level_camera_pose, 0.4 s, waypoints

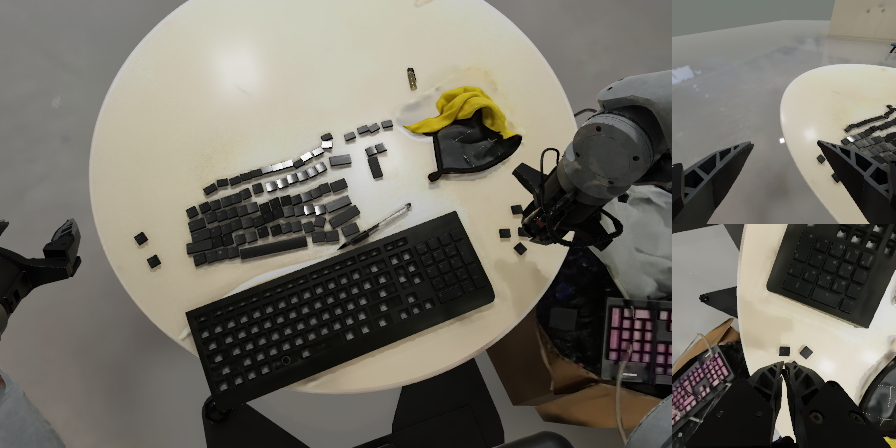R 289 749 290, -9 99 -8, -66 0 75, 4. L -378 651 259, -3 57 82, 100 3 2, 79. Camera 798, 0 93 38, 100 0 0
R572687322491599492434500575004 L406663315497557582600503502079

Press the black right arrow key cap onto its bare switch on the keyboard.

R570696320491599493436500577026
